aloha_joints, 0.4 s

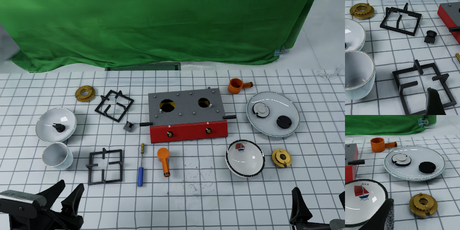R joints -2 1 0 -11 14 8, 176 -310 158, 96 -7 -28, -8 -100 -1, 99. L joints -12 20 -10 -1 23 -4, 187 250 161, 84 -21 -50, -19 -98 9, 41. Camera 89 18 676, 49 1 -87, 1 -100 0
[-0.216, 0.354, -0.180, -0.011, 0.404, -0.072, 0.41, -0.039, 0.012, 0.008, -0.192, 0.253, 0.144, 1.00]

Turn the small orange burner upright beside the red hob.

[-0.673, 0.969, -0.601, 0.422, 0.663, -0.942, 0.37, -0.039, 0.012, 0.008, -0.191, 0.253, 0.144, 1.00]
